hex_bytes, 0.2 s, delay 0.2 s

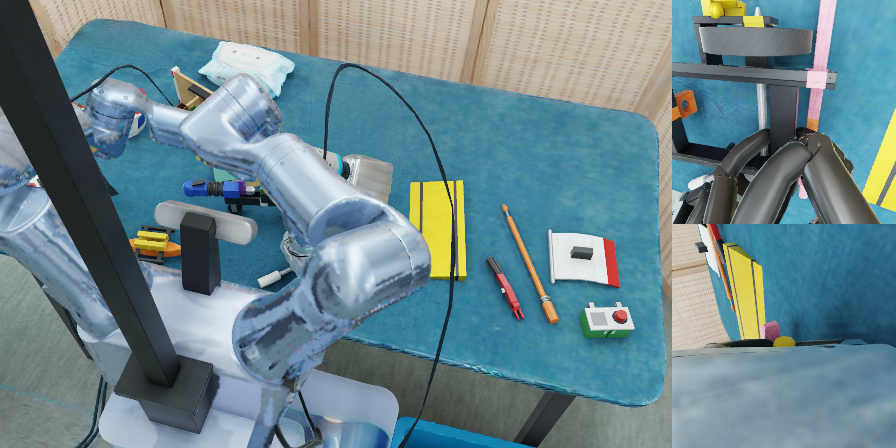R 22 1019 685, 84 48 25, -50 87 2, 15, tips -5 100 108, -24 112 138, -25 80 84, -39 82 69, -57 80 62. L 50 1003 794, -21 98 -1, 98 21 -3, 20, tips 25 95 111, 55 112 138, 46 80 85, 53 84 62, 67 80 48. Camera 1058, 1 80 59, 100 -1 0

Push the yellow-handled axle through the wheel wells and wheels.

8277FE7E87FF82C80BFFF8008008008008008008008008008008008008008008007CE80A800814812830FFF800800800800800800800800800800800800800800800
